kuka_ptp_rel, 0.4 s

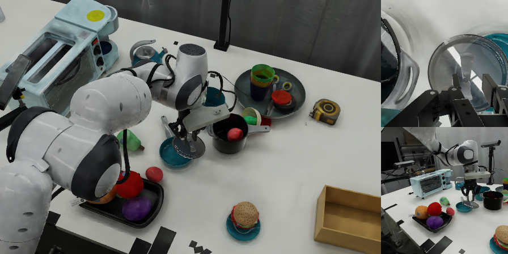R joints -16 41 5 -85 -6 120 -57, 665 -148 64, -14 -1 -99, -75 66 9, 32. Camera -30 -432 1139, 55 22 -80, 36 -93 -1

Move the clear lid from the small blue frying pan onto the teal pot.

PTP_REL {A1 -0.05, A2 0.36, A3 0.03, A4 -0.08, A5 -0.07, A6 0.38, A7 -0.06}
GRIP(31.9)
